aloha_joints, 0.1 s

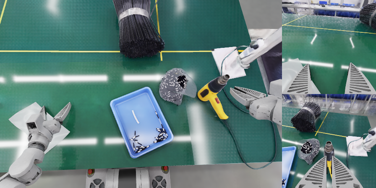R joints 79 -82 -160 -96 90 -35 8, 625 -442 254, 65 17 -74, 25 -97 -1, 13. L joints 71 48 18 -99 -64 21 26, 639 350 19, 82 4 -57, 10 -99 8, 119. Camera 423 -32 834, 32 -6 -95, -4 -100 5
[1.244, 0.840, 0.316, -1.731, -1.116, 0.374, 0.448, 0.99, 1.378, -1.432, -2.801, -1.670, 1.579, -0.615, 0.131, 0.11]

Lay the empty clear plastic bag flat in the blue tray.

[1.308, 0.868, 0.285, -1.775, -1.134, 0.359, 0.455, 1.00, 1.378, -1.432, -2.801, -1.670, 1.579, -0.615, 0.131, 0.12]
